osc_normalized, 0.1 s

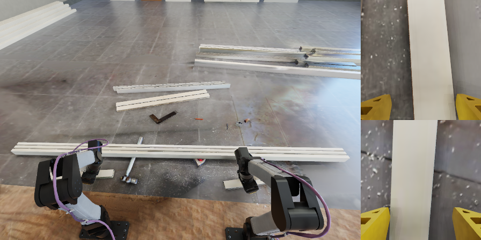R 234 -352 16, 9 -35 -93, -97 -25 0, 56. L 239 479 15, 1 53 -85, 100 4 3, 56. Camera -123 -26 845, 69 4 -73, 5 -100 0

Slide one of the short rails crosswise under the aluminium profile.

[0.003, 0.001, -0.002, 0.000, 0.000, 0.000, -0.21, 0.002, -0.004, 0.000, -0.001, 0.000, -0.008, -0.21]
